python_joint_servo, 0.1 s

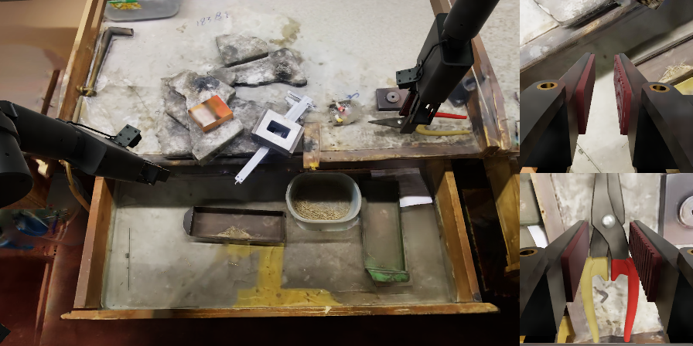R joints -23 68 86 -42 29 103 -74, 667 -269 41, 5 0 -100, 100 -4 5, 31. L joints 35 88 -74 -95 -28 113 -30, 527 200 53, 30 -18 -94, -46 -89 2, 15. Camera 232 -34 656, 45 7 -89, 6 -100 -4
right.servo_j([-0.403, 1.184, 1.504, -0.726, 0.505, 1.799, -1.291])
right.gripper.move(0.031)
left.servo_j([0.612, 1.530, -1.292, -1.657, -0.481, 1.979, -0.519])
left.gripper.move(0.015)

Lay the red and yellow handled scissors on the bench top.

right.servo_j([-0.426, 1.188, 1.506, -0.729, 0.507, 1.783, -1.294])
right.gripper.move(0.020)
left.gripper.move(0.014)
